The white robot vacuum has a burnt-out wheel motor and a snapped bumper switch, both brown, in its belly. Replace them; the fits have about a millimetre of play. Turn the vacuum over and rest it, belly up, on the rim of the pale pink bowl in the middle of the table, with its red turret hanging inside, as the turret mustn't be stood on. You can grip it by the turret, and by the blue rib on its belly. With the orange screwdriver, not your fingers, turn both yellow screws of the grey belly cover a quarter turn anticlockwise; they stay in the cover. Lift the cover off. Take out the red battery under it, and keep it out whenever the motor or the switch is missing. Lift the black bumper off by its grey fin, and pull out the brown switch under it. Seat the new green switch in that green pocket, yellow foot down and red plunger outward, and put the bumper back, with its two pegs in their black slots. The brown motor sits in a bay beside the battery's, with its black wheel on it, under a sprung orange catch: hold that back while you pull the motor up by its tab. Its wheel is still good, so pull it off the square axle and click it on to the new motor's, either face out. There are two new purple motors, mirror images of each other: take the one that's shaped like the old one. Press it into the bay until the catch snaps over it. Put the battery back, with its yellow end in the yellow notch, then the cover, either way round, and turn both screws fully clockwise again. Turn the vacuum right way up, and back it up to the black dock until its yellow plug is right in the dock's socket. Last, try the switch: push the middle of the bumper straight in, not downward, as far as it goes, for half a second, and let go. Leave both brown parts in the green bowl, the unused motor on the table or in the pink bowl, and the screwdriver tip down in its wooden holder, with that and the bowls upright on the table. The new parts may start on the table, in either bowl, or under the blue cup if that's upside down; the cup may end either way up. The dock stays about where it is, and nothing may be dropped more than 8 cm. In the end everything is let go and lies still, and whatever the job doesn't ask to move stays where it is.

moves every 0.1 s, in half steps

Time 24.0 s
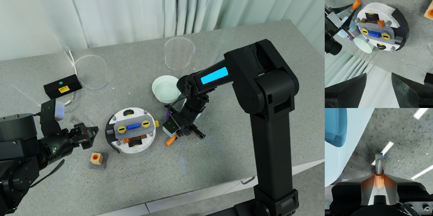C558 R514676329464586465570500428017 L459626313543563564417556500039

R504486499501500498483 L619486574483518450500
R505468495499500498483 L616490571480518451500
R504446495 L601494565482514460500
R502436494 L585500554486512467500
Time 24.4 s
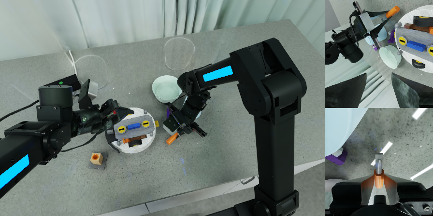C558 R515670328465587465570499429017 L479626325566555550436577500039

R496424499498502506490 L565508544491506479500
R491414502497504510490 L554516539495502488500
R472412513495512528490 L544522530
R455414521494518544490 L536526526499500498500
